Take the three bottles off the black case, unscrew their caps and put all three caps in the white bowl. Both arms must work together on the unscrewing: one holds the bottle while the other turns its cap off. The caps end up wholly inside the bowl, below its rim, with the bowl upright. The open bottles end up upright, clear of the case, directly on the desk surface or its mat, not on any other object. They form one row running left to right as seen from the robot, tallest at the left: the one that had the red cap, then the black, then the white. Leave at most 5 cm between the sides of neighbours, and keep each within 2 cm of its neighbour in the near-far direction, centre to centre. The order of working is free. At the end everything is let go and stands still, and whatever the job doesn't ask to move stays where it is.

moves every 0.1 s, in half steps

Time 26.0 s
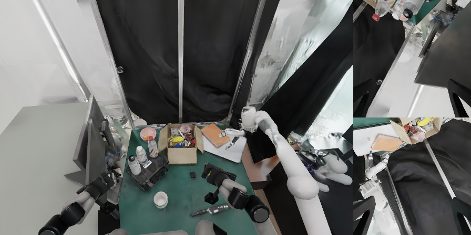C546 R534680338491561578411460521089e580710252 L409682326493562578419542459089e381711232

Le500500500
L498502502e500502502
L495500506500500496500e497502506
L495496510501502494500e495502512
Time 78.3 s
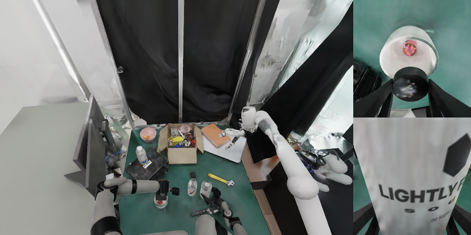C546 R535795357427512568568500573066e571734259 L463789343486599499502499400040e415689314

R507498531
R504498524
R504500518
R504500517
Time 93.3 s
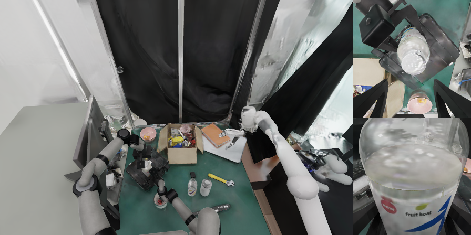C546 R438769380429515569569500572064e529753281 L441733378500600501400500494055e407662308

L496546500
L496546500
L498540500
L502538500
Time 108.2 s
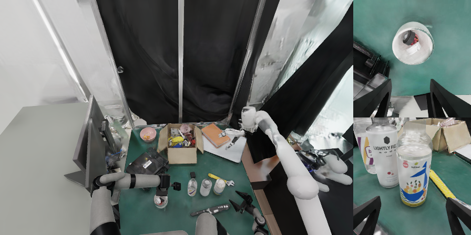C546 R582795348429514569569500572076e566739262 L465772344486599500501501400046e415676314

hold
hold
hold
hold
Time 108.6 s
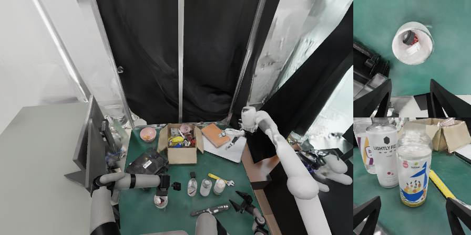C546 R582795348429514569569500572076e566739262 L465772344486599500501500400046e415676314

hold
hold
hold
hold
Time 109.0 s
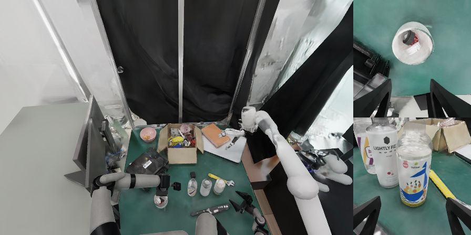C546 R582795348429514569569500572076e566739262 L465772344486599500501500400046e415676314

hold
hold
hold
hold
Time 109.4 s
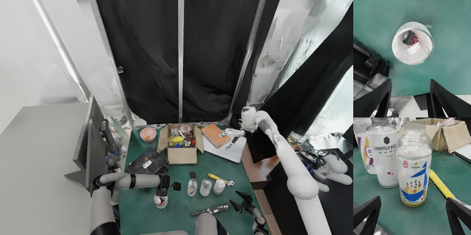C546 R582795348429514569569500572076e566739262 L465772344486599500501500400046e415676314

done
